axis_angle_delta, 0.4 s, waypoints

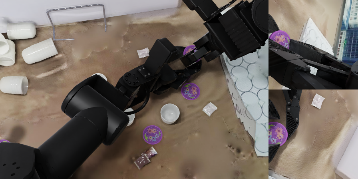R 545 -172 47, 30 16 -94, 47 -88 0, 46. L 547 -168 17, 42 -80 -43, -88 -47 0, 44. Camera 157 61 828, 38 -8 -92, -19 -98 0

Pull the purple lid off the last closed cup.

right position: 0.0 0.0 0.0; rotation: -0.30 0.34 0.89 0.2; gripper: 4.3
left position: 0.0 0.0 0.0; rotation: 0.07 -0.20 0.98 0.5; gripper: 3.9
